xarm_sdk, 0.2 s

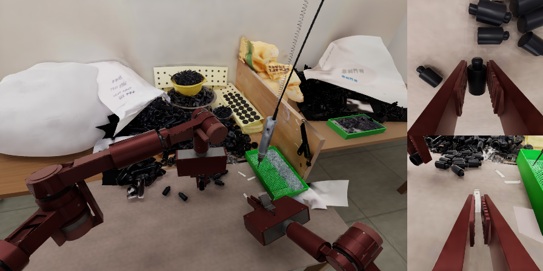R 547 -161 52, 78 37 -50, 43 -90 1, 6. L 621 11 47, 0 0 -100, 11 -99 0, 19. Base. Camera 179 1 641, 77 0 -64, 0 -100 0
right.set_servo_cartesian([547.0, -161.2, 51.9, 179.2, -59.9, 26.0])
right.set_gripper_position(55)
left.set_servo_cartesian([620.8, 10.8, 47.4, -179.9, 0.0, 6.4])
left.set_gripper_position(178)
base.move(0.0, 0.0, 0.0)

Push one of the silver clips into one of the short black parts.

right.set_servo_cartesian([521.8, -123.9, 47.7, 178.6, -59.8, 26.1])
right.set_gripper_position(0)
left.set_servo_cartesian([602.7, -15.4, 45.7, -179.9, -0.1, 17.6])
left.set_gripper_position(115)
base.move(-0.1, 0.0, 0.0)
